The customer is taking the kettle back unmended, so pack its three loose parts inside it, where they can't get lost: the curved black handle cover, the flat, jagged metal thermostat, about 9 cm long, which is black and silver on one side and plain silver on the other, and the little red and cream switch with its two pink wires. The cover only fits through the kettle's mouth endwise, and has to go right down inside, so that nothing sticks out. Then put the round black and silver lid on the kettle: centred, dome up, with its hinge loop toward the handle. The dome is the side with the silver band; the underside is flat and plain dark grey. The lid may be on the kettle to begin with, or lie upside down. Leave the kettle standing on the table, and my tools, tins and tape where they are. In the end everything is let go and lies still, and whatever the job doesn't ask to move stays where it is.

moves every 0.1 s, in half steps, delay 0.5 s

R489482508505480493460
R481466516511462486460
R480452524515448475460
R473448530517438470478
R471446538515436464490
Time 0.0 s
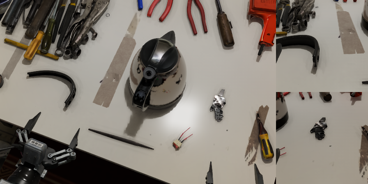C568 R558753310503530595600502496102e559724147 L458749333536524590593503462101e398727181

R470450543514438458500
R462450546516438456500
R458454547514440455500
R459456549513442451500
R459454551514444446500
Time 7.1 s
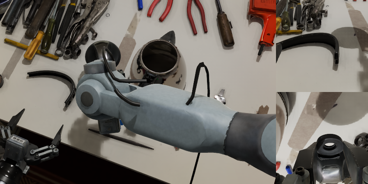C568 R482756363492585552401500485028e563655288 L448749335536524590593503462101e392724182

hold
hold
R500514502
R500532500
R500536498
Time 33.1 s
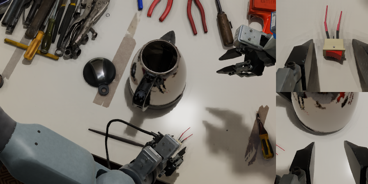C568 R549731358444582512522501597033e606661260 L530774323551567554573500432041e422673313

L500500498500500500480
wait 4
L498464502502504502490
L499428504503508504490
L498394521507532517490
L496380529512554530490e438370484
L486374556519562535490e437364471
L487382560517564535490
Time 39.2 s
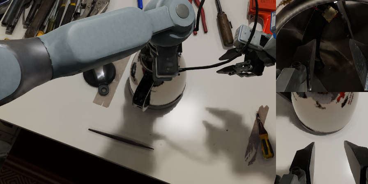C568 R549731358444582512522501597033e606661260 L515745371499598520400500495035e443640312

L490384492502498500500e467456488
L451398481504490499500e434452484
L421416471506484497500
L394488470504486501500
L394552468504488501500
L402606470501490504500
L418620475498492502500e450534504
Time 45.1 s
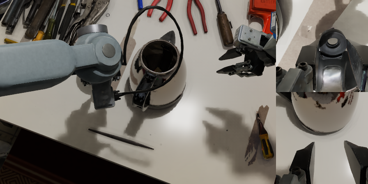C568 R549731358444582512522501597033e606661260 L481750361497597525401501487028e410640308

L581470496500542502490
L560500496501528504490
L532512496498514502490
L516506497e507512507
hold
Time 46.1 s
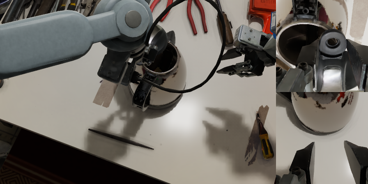C568 R549731358444582512522501597033e606661260 L504724361510597524408500538028e416632308

hold
L515510483502502500490
L532522467506502499490
L534534463
L524538469
L511532486
L505526493
L501514496
L502506498
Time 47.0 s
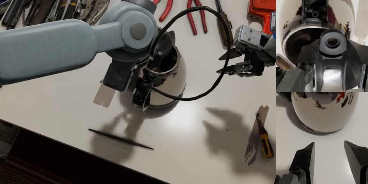C568 R549731358444582512522501597033e606661260 L508727357511596527408500539028e417634308

L501504496
L501504496
L501504496
L502504498
L502504498
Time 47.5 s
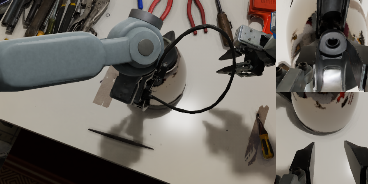C568 R549731358444582512522501597033e606661260 L510732356511596527408500539028e419636309

L502504498
L500504498
L500504498
L500504498
L500504498
L500504498
R500500500500500500540 L500504498500502498540
R500500500500500500540 L500504498500502498540
R500500500500500500540 L496502499498500500540
R500500500500500500540 L499494504500500500540
R500500500500500500528 L501494506502500500535
R500500500500500500515 L502494502502500500524
L502496500500500500510
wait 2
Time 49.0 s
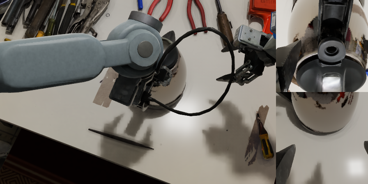C568 R549731358444582512522501597086e606661260 L510733355511596526408500539077e419636309

hold
hold
hold
hold
L500466498
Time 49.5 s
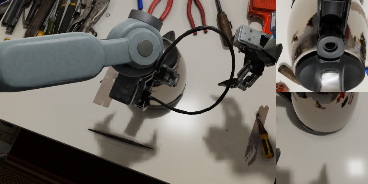C568 R549731358444582512522501597102e606661260 L510732356511596526408500540101e418634309

L499430494
L488422462
L473440422
Re496486503 L471468416
Re497482505 L480482430
L487494464
L496498489
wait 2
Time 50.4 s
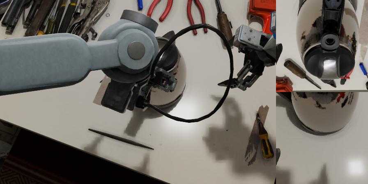C568 R549730358443581512522501597102e606661260 L506718344511596526408500539101e413628305

hold
hold
hold
hold
hold
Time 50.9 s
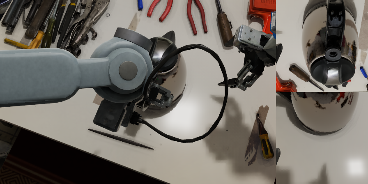C568 R549731358444582512522501597102e606660260 L505717339511596526408500540101e410626303

hold
hold
hold
hold
hold
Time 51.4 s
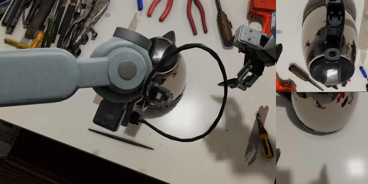C568 R549731358444582512522501597102e606659260 L504717339511596526408500540101e410626303

hold
hold
hold
hold
hold
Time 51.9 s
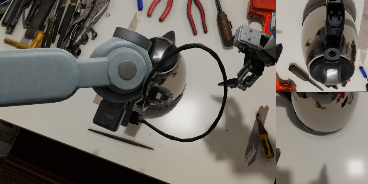C568 R549731358444582512522501597102e606659260 L504717339511596526408500540101e410626303

done
